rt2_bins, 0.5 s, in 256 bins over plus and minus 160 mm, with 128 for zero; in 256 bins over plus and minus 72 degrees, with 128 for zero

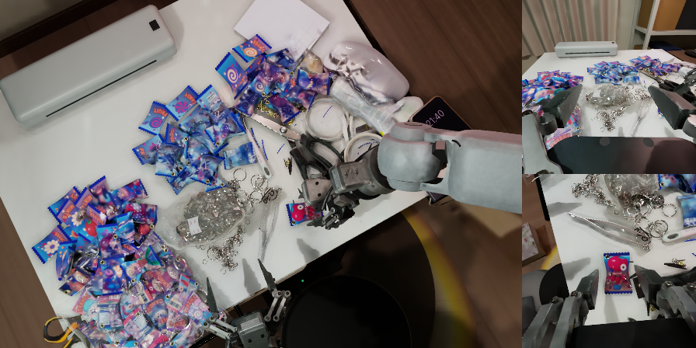R 584 40 35, 11 46 -88, 98 -22 1, 52. L 541 213 146, 95 -15 -27, -15 -99 1, 88. Camera 450 210 1214, 20 -11 -98, -48 -88 0

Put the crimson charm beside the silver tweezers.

0 128 127 117 128 128 128 107 128 128 128 128 128 128 0
